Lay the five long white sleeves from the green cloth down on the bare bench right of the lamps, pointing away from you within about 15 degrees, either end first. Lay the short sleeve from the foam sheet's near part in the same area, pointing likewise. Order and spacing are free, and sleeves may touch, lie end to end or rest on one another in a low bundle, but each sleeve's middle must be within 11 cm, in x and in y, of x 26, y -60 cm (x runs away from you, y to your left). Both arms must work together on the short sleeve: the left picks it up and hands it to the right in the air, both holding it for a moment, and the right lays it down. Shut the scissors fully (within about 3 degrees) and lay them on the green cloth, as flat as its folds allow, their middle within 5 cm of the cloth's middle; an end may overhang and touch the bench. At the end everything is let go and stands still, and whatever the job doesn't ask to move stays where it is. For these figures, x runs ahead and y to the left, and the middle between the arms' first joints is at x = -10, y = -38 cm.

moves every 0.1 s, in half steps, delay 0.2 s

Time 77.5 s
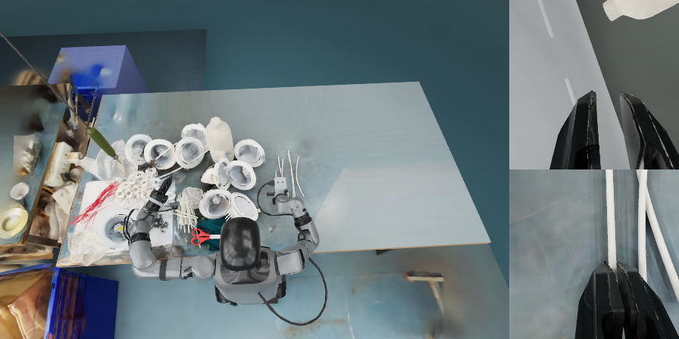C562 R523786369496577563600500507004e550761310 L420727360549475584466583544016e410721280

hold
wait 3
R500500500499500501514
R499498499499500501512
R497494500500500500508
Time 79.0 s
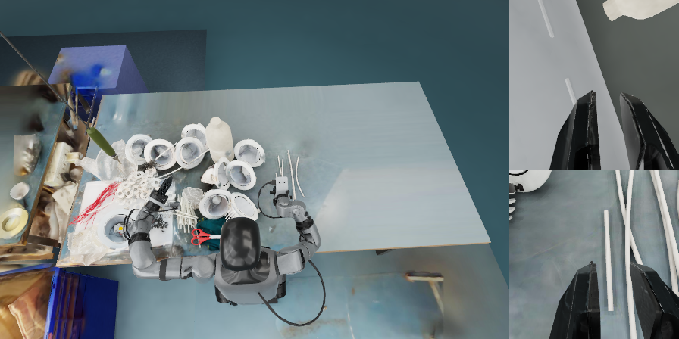C562 R523770370495559580600500507023e552762308 L420727360549475584466583544016e410721280

R504496501e493506501
hold
hold
hold
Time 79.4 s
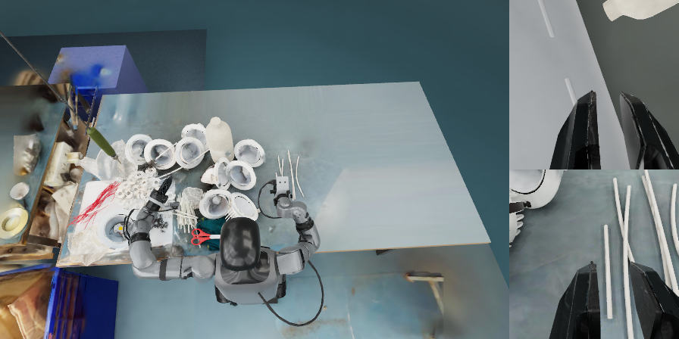C562 R523769371494557582600500507023e551762308 L420727360549475584466583544016e410721280

hold
hold
hold
hold
hold
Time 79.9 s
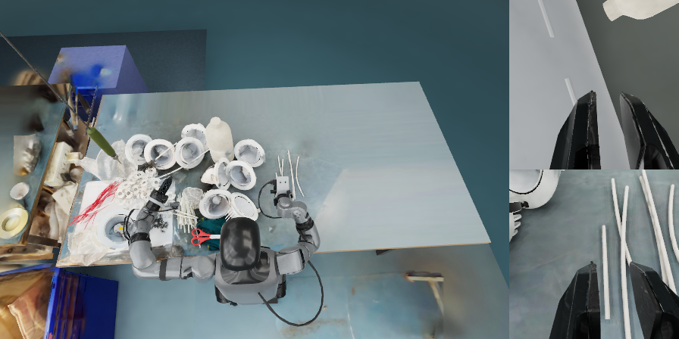C562 R524769371495557582600500507023e551762308 L420727360549475584466583544016e410721280

hold
hold
hold
hold
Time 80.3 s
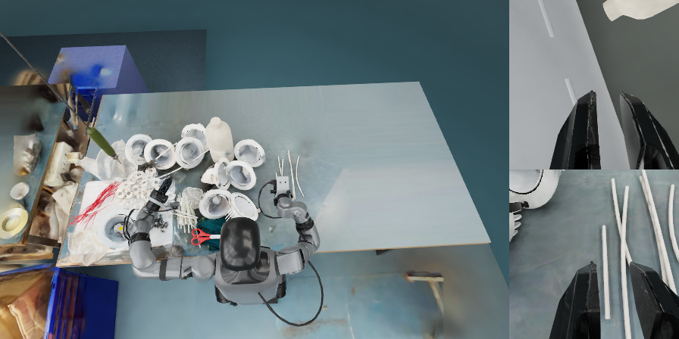C562 R523769371495557582600500507023e551762308 L420727360549475584466583544016e410721280

hold
hold
hold
hold
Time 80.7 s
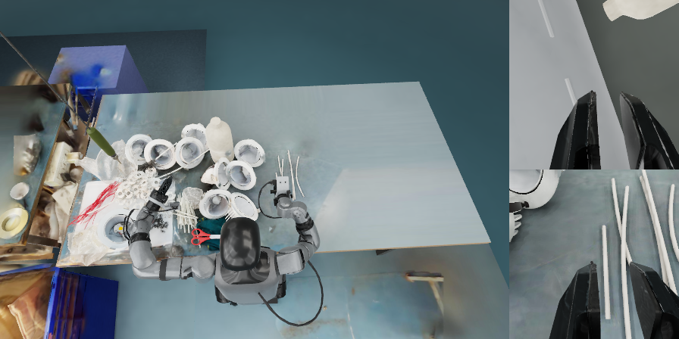C562 R523769371495557582600500507023e551762308 L420727360549475584466583544016e410721280

done
